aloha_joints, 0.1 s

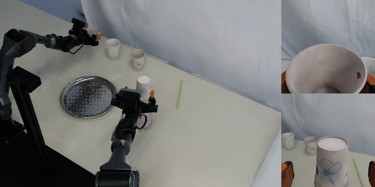R joints 23 49 -16 26 -24 -23, 273 -180 263, 94 33 -13, 33 -94 1, 91. L joints -3 123 -75 -3 -22 5, 584 279 141, 94 -1 -35, -2 -100 -2, 67. Camera -496 -666 1215, 59 36 -72, 53 -85 0
[-0.055, 2.150, -1.308, -0.052, -0.383, 0.093, 0.67, 0.398, 0.850, -0.277, 0.458, -0.424, -0.408, 0.91]

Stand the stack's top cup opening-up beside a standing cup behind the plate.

[-0.068, 2.146, -1.311, -0.079, -0.391, 0.099, 0.61, 0.392, 0.861, -0.269, 0.470, -0.433, -0.405, 0.92]
